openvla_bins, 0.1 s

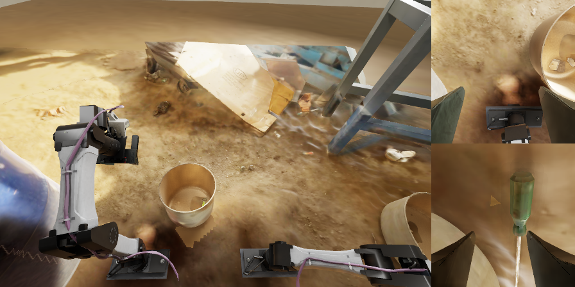R 738 572 629, 11 84 53, -96 -4 27, 59. L -343 68 646, -2 21 98, 100 1 2, 87. Camera 923, 2 -66 -75

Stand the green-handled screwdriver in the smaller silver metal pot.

128 130 129 128 127 129 176 128 128 128 128 128 128 255
